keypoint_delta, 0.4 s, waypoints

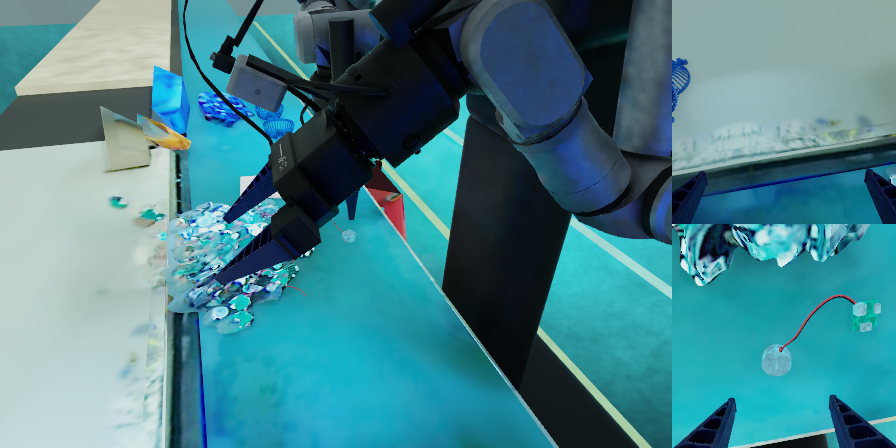R 23 416 734, 1 100 0, -7 0 100, 59. L -98 244 368, -80 59 -14, -14 5 99, 103. Camera 481, 0 52 85, 100 0 0

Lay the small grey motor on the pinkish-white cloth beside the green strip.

R503504496497499496501499505
